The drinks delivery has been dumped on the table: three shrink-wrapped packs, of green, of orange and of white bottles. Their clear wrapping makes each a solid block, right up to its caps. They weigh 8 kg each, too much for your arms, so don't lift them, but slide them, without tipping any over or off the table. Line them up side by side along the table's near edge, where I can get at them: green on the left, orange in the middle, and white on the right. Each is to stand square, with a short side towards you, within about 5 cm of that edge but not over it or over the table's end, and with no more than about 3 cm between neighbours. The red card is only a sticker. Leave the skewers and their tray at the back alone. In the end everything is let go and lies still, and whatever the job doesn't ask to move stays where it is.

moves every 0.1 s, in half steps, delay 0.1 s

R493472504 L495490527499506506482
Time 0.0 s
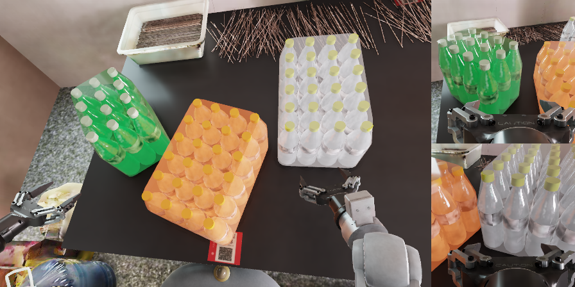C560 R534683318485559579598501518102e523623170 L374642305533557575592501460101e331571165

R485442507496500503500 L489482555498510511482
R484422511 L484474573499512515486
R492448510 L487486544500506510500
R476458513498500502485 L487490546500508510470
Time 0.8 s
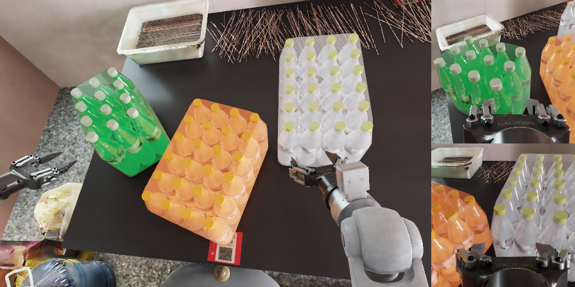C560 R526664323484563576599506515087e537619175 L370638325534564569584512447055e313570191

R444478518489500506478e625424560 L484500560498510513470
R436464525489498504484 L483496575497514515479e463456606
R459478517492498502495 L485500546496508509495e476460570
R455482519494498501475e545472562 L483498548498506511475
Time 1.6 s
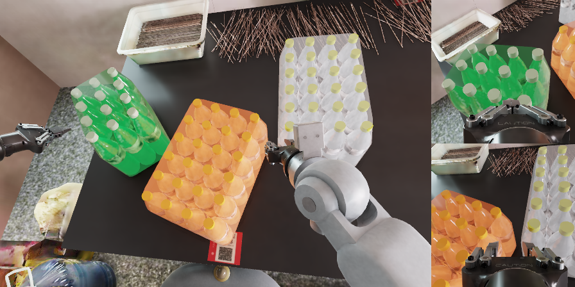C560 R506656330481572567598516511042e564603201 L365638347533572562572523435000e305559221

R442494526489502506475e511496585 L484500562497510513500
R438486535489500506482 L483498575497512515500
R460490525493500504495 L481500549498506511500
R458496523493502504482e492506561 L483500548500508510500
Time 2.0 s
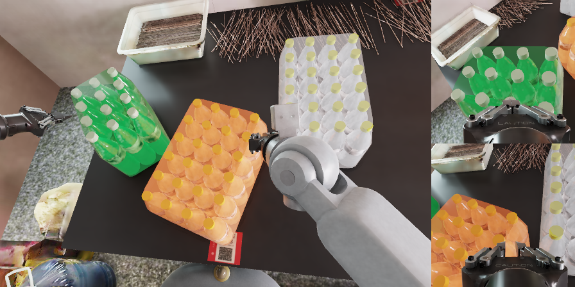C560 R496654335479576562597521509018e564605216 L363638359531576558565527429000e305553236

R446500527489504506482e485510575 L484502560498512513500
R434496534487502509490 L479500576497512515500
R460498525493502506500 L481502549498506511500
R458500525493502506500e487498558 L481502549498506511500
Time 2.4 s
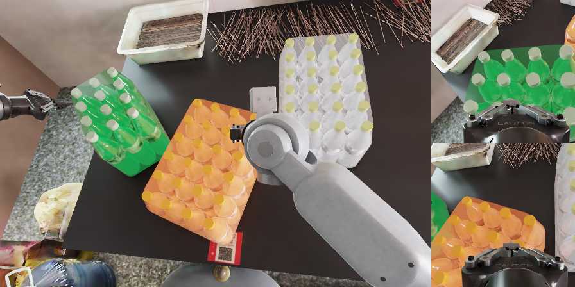C560 R485654340476579556597525505000e560608229 L361638370529579555557532424000e308548249

R448504527489502506500e483492575 L483504559497510513500
R436498536487502507500 L479498576497512515500
R462500522493502504500 L481500549498508511500
R460500523493502504500e485486556 L479502549500506510500
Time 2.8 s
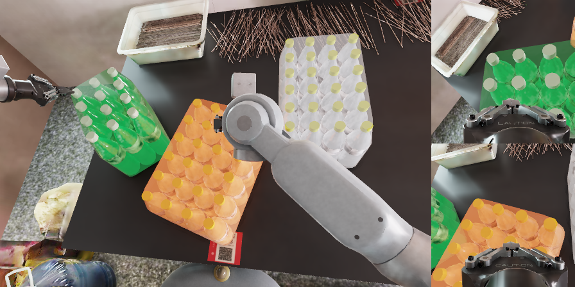C560 R475654344473582551595530502000e555609242 L359638381527582551549534420000e313543262

R448504527487504505500e480478571 L481506559497510513500
R436498536487502507500 L481502575497512515500
R462500524493502504500 L480498551500506510500
R464504522493502504500e485478548 L477504548498506511500
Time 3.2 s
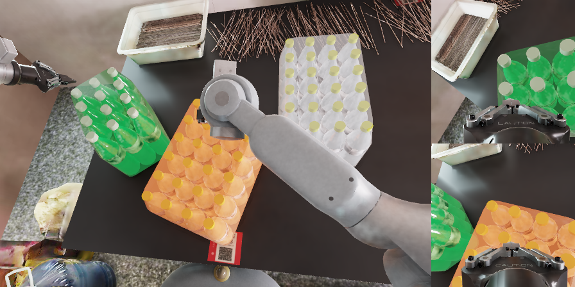C560 R464654349471584545594534498000e550607254 L356638393524585548540537416000e321541274

R448504527489504506500e478470562 L481512559497510513500
R436498536487504507500 L481508577499512516500
R462502522491502504500 L479504549500506510500
R462504524491502504500e478476543 L479514545500506510500
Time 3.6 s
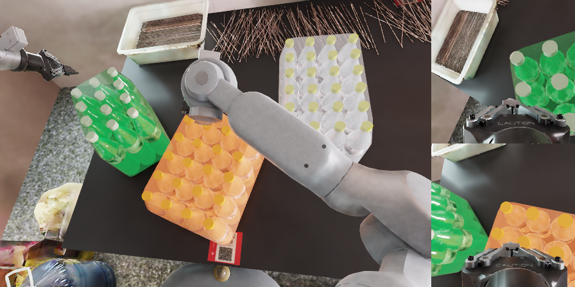C560 R453654354468586539592538493000e543603265 L354640403520587545530538413000e330542286

R448506527489504506500e470470553 L480530553498508511500
R436498536489504506500 L484534562497510513500
R464502522491502504500 L480514543500504508500
R464504524491502504500 L484518524
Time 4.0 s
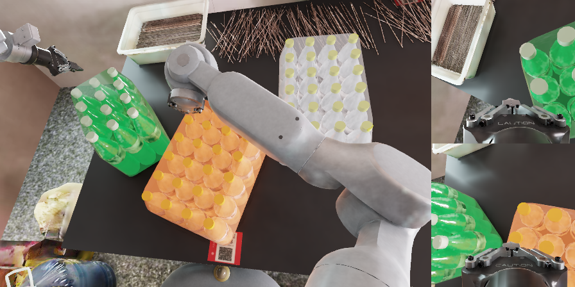C560 R443654358464587533590541489000e536600274 L352647412517589541521538410000e341547295

R451508529489504506500e460474543 L490536510
R433504532487504509500e447468552 L501554506498502502500
R468504525492502502500 L502526508
R464506524491502504500 L499516506
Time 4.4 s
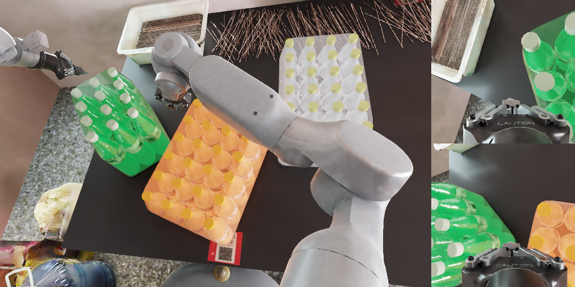C560 R432654363461588527588544484000e528596282 L350654414515590541520538410000e345553298

R448510527487504507500 L497522505
R439508531487504507500e441472539 L502532502
R466504523493504504500e469468529 L503518504
R480506522494504501500 L501502504
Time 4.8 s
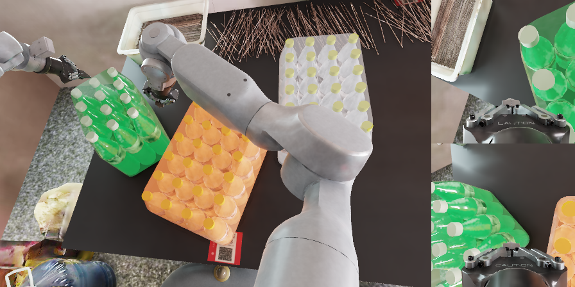C560 R422655367457588521586547479000e518593288 L350659415515590541520538410000e346556300

R473510518493502504500 L501496504
R466508515495500503500 L502498502
R477508515495502503500
R484504510e484482511
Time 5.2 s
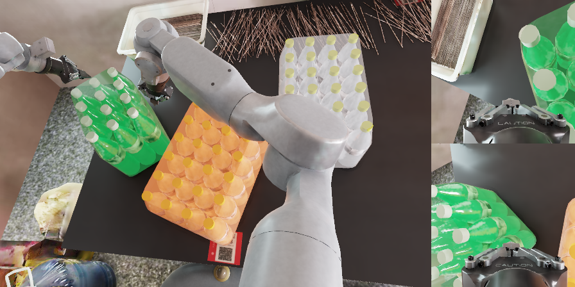C560 R416657371456588518585547477000e512590291 L350659415515590542520538410000e346557300

R489506508e488482511
R494508509498502500500
R489510506
R489508504
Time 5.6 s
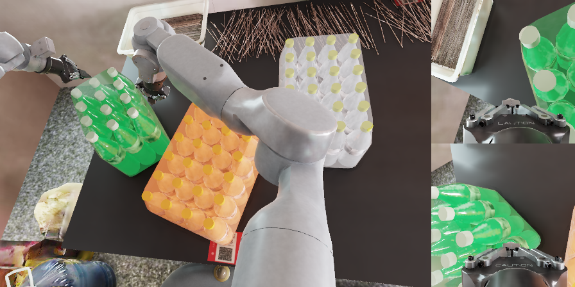C560 R414658372455588517584548475000e508588292 L350659415515590542520538410000e346556300

R491508504498500500500
R491508506
R493506506498500500500
R496504503
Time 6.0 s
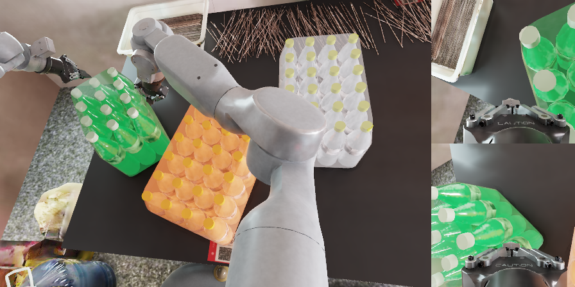C560 R412659373454588516584548474000e506588293 L350659415515590542520538410000e346556300

hold
hold
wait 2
R491500494 L503500493
R483500489498502502500 L508504488
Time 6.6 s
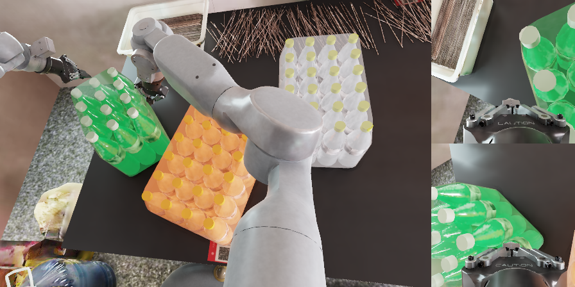C560 R412659373454588515584548474000e505588293 L350659415515589542521539410000e346556300

R470496482497498505500 L518524478496502499500
R463492477497494507500 L525542470489504498500
R467490476499494506500 L525544462487508498500
R470488472499496506500 L531546453485510497500
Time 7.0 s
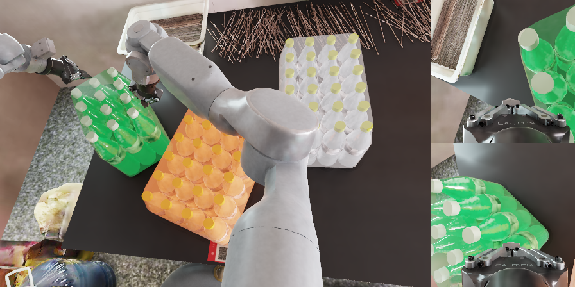C560 R408659371453587514583550474000e504588293 L351659414516589542521539410000e345555299

R468492464497496507500 L532544446487510497500
R467496458497494507500 L531544443487512498500
R468496452497494507500 L535548440485514499500
R468494443499494506500 L538546435485514499500
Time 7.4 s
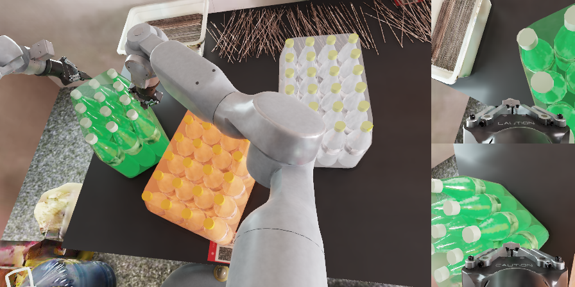C560 R408659368452587515583550474000e506590292 L351659413517589542519539410000e343554297

R466492434499494506500 L538544429485514499500
R463492428497492505500 L538544425485516499500
R462490424497492505500 L537544423487518498500
R462488422497492507500 L539546423487518498500
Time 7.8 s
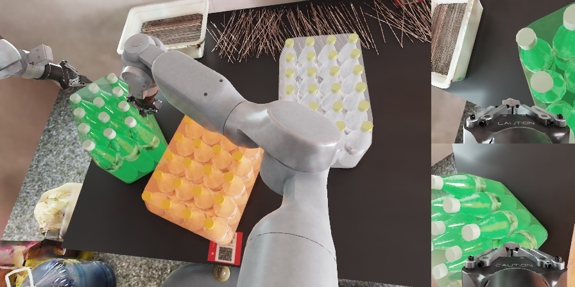C560 R408659361453587515583549473000e511593290 L353659407519589541514539409000e339552295

R461488418497492507500 L537546421485518499500
R459488419497494507500 L534546419485518499500
R456490417499492506500e508534478 L532544416485518499500
R456488417499492506500e503536477 L532546416485518499500
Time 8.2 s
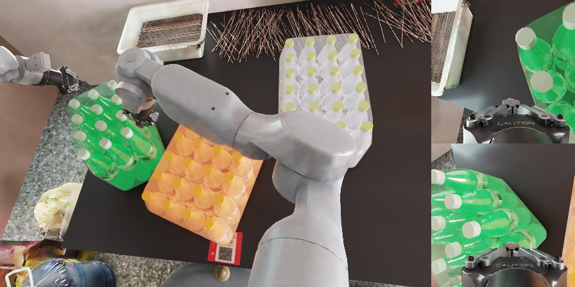C560 R406658351454587515583549473000e515596287 L354659402521589539509538408000e335549291

R454492416498492509500 L539554392485524499500e470490473
R451492412496492509500 L532554399485520499500e475494479
R454492416497492507500 L534560379482524500500e470494472
R454490414497492505500 L531558383482522500500
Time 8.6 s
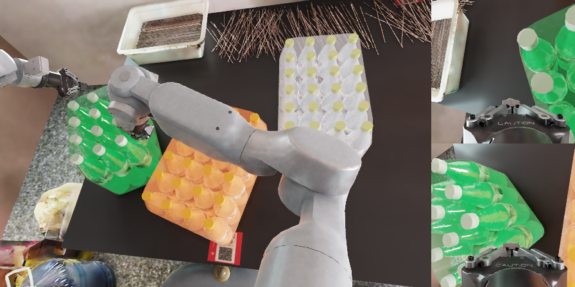C560 R404658340453587516583550473000e517601283 L355658401522588541505541409000e333548289

R463488438497492507500 L548582347475530499500e465496466
R463490438497492507500 L524566387481518498500
R471490457499494506500 L539586361473524499500e477502478
R466490442499494504500 L515572387478516501500
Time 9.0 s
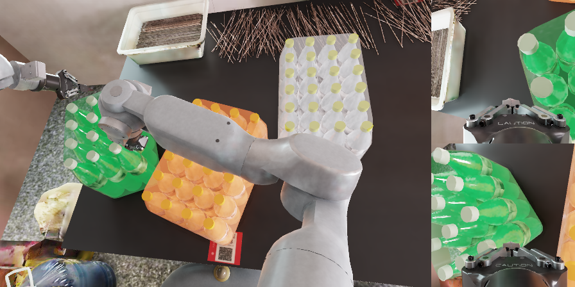C560 R401658332453587515583550474000e518602282 L357656398525587541499543410000e330546286

R473492457497496505500e500496502 L529598353470522502500e479506480
R466492442497492505500e498498502 L511576383478514502500
R470492455499494504500 L522608347468522504500e481506479
R463490440499492506500 L505582376476516503500
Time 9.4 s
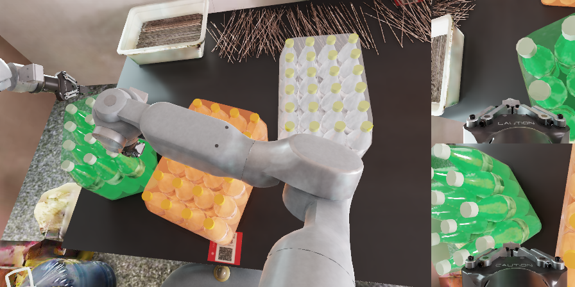C560 R400658328453587515583549474000e518602282 L359655395528587542496544411000e328545284

R468490452497494507500 L512612342466522505500e482506481
R460490437497492507500 L499584374475514505500
R468490453497494505500 L505620338465520507500e484508483
R469490457497492505500e495492507 L497594386472510504500
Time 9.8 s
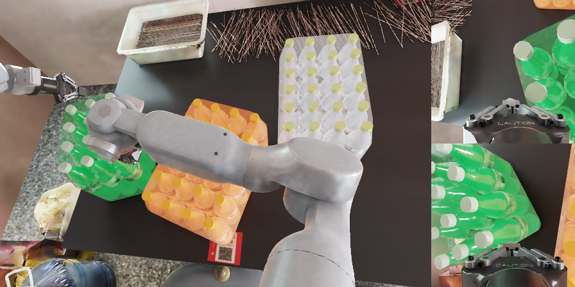C560 R398657323453587516583550474000e518603281 L360654393530586542492546411000e326545282

R476490474497496505500e498488511 L502630349463516508500e493514495
R469488457499496506500 L492594383475512507500
R471486459499496506500 L494638342463518510500e490512492
R472486461497492507500 L489600388473508506500
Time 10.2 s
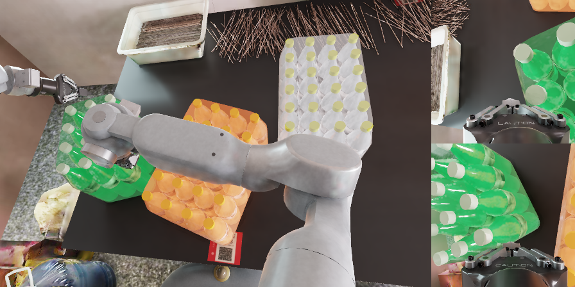C560 R397657320453587516583549474000e518602282 L361653391531586541490546412000e326545281

R477488476497494505500 L491640349463514510500e498514498
R486492491 L487604388473508508500
L487648349462514512500e500516502
L486604391473508508500e500510502
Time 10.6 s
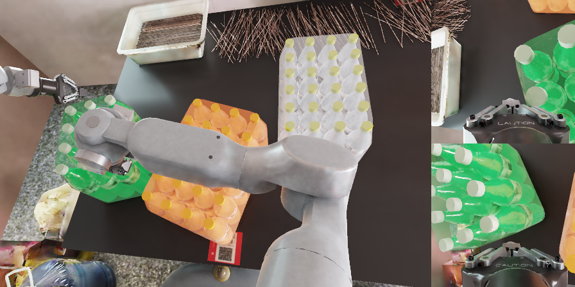C560 R393656315450586513583551476000e517602282 L362652391532585542490547412000e325545281

Re505490505 L485660346460512512500e501518506
R502502502e505490505 L482606393473506508500
R500504502 L479642359462510514500e501518504
R498506500 L483606389471508510500
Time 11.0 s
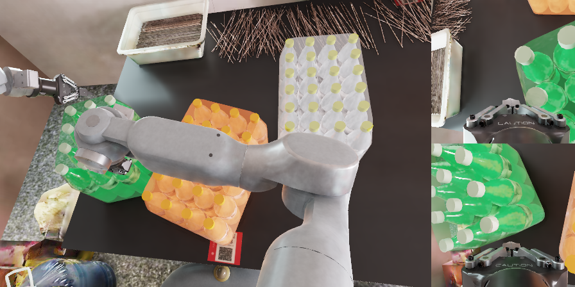C560 R393655316450586513583551476000e517601283 L363652391533584542490547413000e325545281

R498506500 L478654351460510514500e501520506
L482608391471506510500
L476654356460510514500e504520509
R500500500 L500500500500500500500
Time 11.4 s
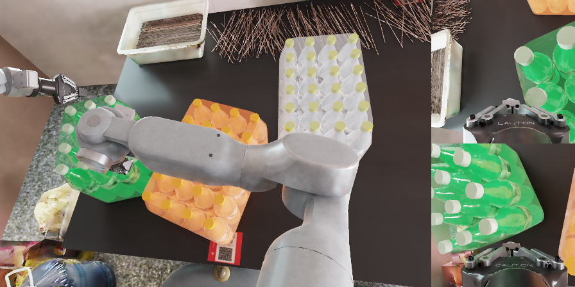C560 R393656316451586513583551476000e517601283 L363652391533584542489548413000e325544280

L500500500500500500500
L500492508
L502474522506498499500
hold
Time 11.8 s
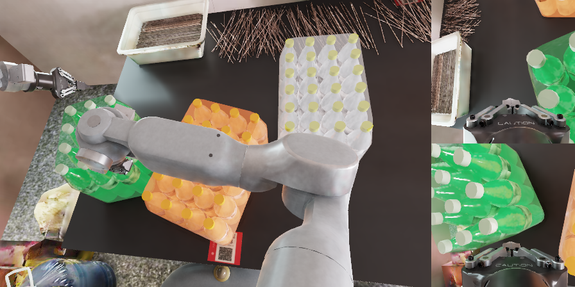C560 R393656316450586513583551476000e518601283 L363649393534583544491549414000e325544280

L500504498
L500504498
L500504498
R509494496 L501474496496498499514
R517488494 L505444493491494496509
R515486495 L506436501493494495508
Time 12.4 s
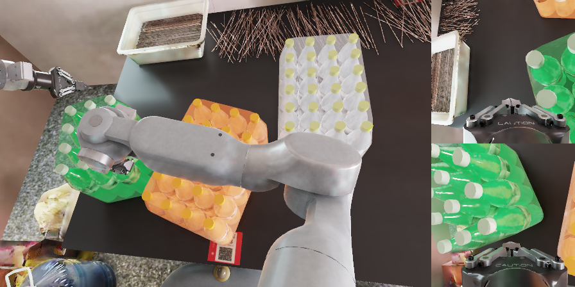C560 R395656316451586513583551476000e518601283 L363646392534584542492547412005e325543280

R507464515504500499500 L509464494489492494539
R503444532508500498500 L510484488480488494538
R496436542510500500500 L509488492482488493527
R496458550512498498500 L508486498484488493540
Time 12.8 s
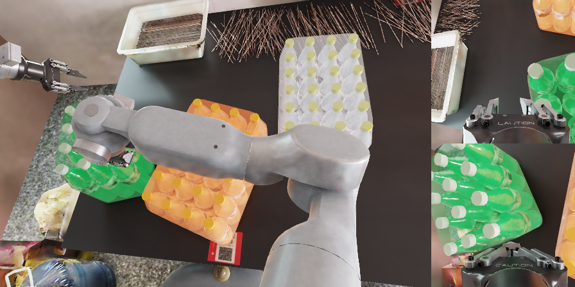C560 R397649320451586515583551478000e520597284 L366640389535587535500537407042e325540280

R499476566516498497500 L505494493480486492540
R503482573516500497500 L509494496482488493531
R502488571516500497500 L507496496482488493527
R501494573517498494500 L507498493480486494518
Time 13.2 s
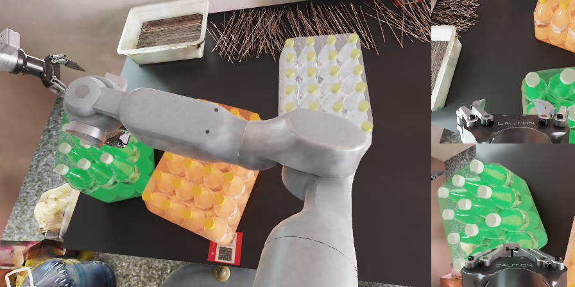C560 R397644333453585524584551484000e518593288 L368639387537589525510523403087e328540283

R500500569515498495500 L505498495482486493511
R500514567514498497500 L509496494480486492500
R502530567514500497500 L509498492478486492500
R505534554511500496500 L505498497482488493500
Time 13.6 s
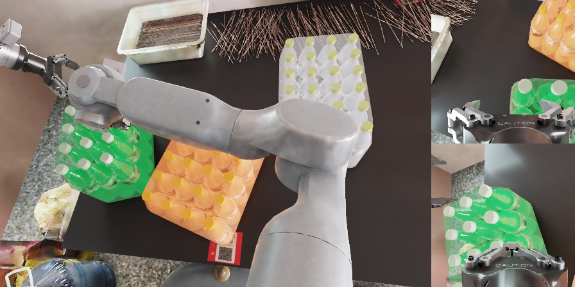C560 R397645347454583533586551491000e515590290 L370638384540590515521507402101e332540287

R500548529505500497500 L507502493480484492500
R498564513 L510506488474480491500
R500568498 L512514489471480490500
R501556496 L511520492473480489500
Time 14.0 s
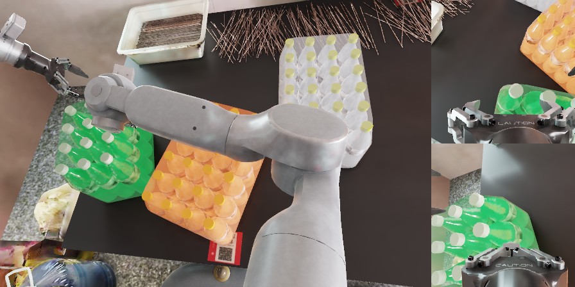C560 R398655354456582536587550493000e514592289 L373639381545589504532488406101e337543292

R497528496 L505530493478482492500
R498510498 L504532497482488493500
R496498499 L504528497487490495500
R496498499 L500520502491492498500
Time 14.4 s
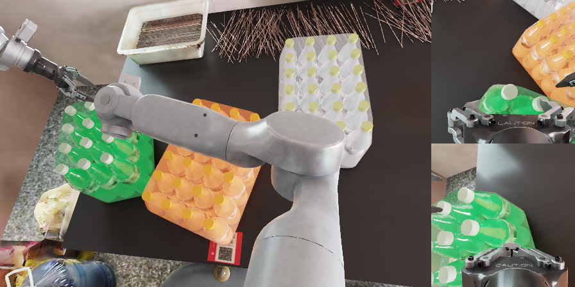C560 R398660353456582536587549493000e513594288 L376646379550586494540471413101e343550297

R496498499e501488506 L498514502496496499500
R496498499e501486506 L502514502
L500512502
L500510502500498498500
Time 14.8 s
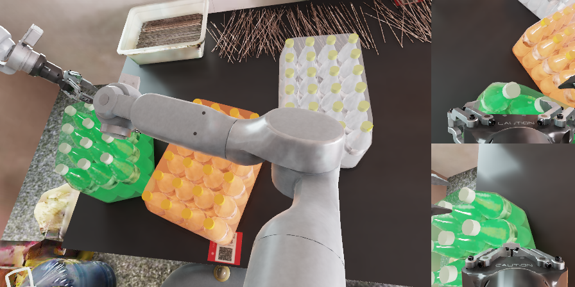C560 R398660353456582536587549493000e513593289 L376649379551586493542468415101e345553299

L500512502
L500512502
L500510502498498498500
L500504502
